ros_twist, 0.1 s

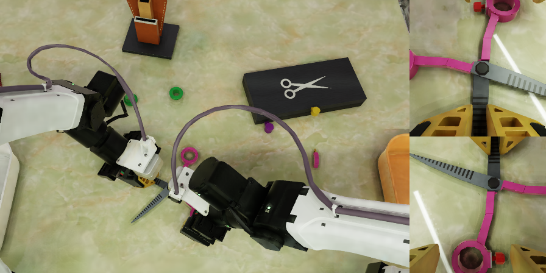R 167 -10 33, 24 46 -86, 90 -44 1, 60. L 234 82 15, -31 -63 -71, -90 44 0, 12. Camera 2 3 707, 42 -4 -91, -2 -100 4

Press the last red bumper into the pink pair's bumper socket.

right_twist: {linear: {x: 0.004, y: 0.001, z: 0.006}, angular: {x: 0.02, y: -0.03, z: -0.02}}
right_gripper: {position: 0.059}
left_twist: {linear: {x: 0.000, y: 0.000, z: 0.000}, angular: {x: 0.00, y: 0.00, z: 0.00}}
left_gripper: {position: 0.000}
